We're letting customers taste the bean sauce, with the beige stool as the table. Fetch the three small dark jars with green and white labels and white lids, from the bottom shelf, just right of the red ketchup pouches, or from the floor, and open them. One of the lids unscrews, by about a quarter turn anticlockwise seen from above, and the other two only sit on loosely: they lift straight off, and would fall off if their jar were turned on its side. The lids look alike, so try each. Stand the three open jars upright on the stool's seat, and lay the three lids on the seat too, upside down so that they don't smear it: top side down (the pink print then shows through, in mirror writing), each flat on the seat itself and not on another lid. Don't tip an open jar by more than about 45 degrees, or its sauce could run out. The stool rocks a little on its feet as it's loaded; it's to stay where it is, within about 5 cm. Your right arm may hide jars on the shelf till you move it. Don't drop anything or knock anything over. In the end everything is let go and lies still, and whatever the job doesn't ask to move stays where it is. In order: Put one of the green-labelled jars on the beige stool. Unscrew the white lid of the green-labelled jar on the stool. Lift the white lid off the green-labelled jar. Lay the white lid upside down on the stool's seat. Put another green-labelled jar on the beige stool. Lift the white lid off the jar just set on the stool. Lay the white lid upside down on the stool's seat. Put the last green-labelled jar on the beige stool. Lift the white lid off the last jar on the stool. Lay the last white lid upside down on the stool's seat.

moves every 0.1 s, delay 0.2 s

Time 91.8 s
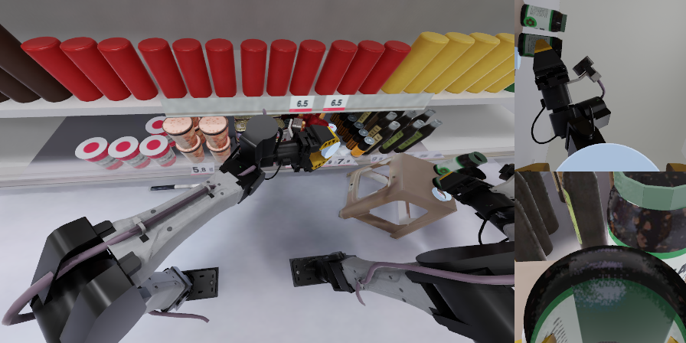C561 R656594300529539587593510464044 L550566307599493513491402516046

R502482502502493492490
R501482503502495492490
R501481503502496492490
R501482504502497492490
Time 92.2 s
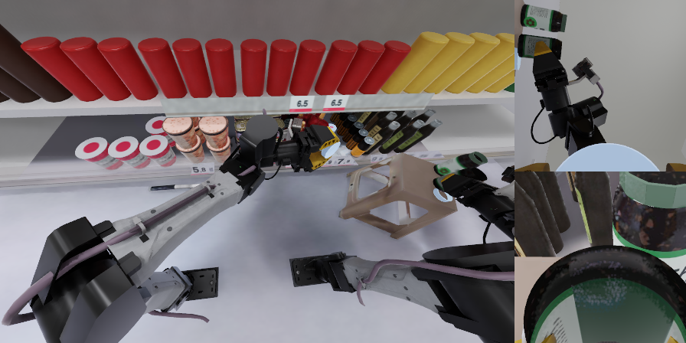C561 R656594300524538590595511470044 L550566307599493513491402516046

R501482504502497493490
R501482504502497494490
R500483504502497495490
R495484506503496496490
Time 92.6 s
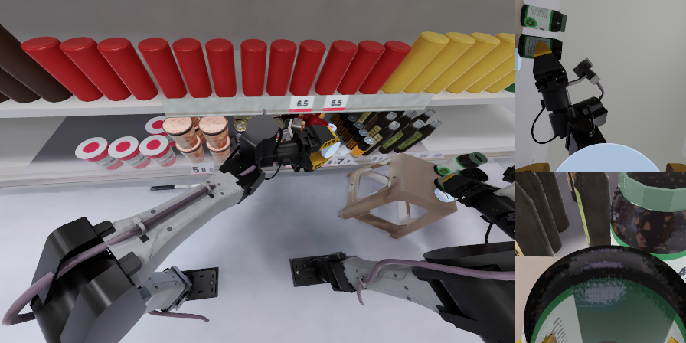C561 R657594299525538589595508470044 L550566307599493513491402516046

R491484507504495498490
R491485507504495498490
R491485507504495498490
R492486506504496499490
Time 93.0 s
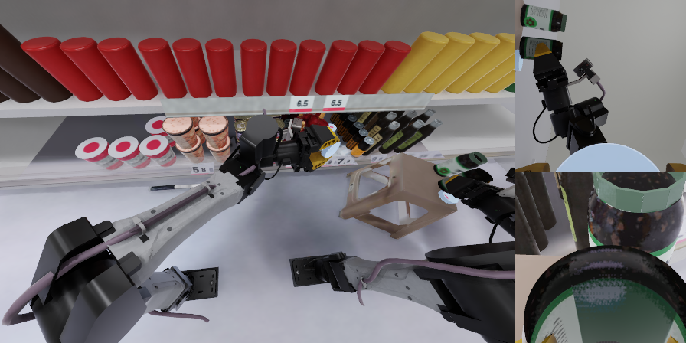C561 R659593298527538588595505469044 L550566307599493513491402516046

R494488504503497499490
R495490503
R496492502
R497494501
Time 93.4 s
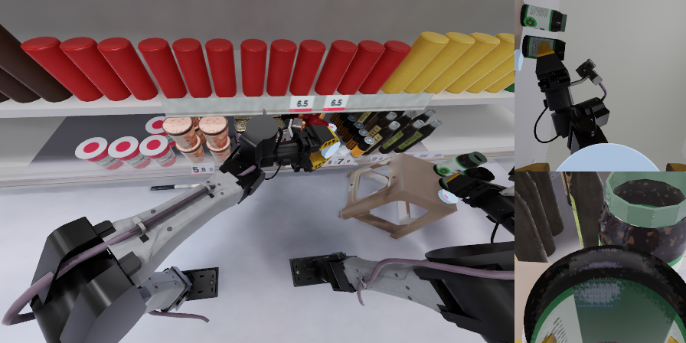C561 R658592299525536590596505471044 L550566307599493513491402516046

R498495501
R498496501
R499498501
hold
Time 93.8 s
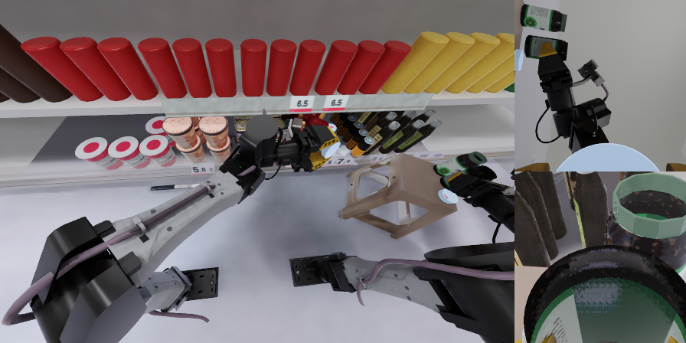C561 R658590299524535590596505472044 L550566307599493513491402516046

hold
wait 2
R499501504501503500490
R498501509501505501490
R495505512502507503490
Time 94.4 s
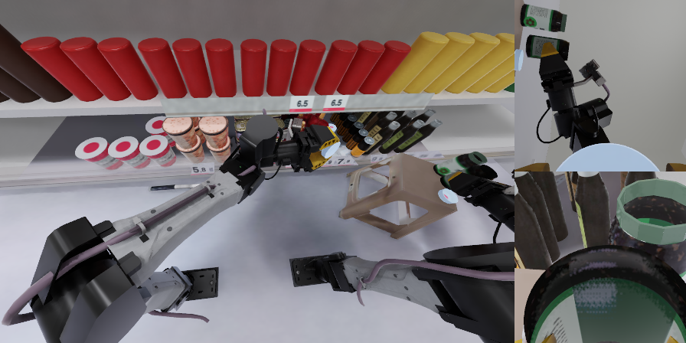C561 R657589300525535591596505472044 L550566307599493513491402516046

R493516511501509506490
R497527505499509508490
R501532500498508509490
R503531496498507507490
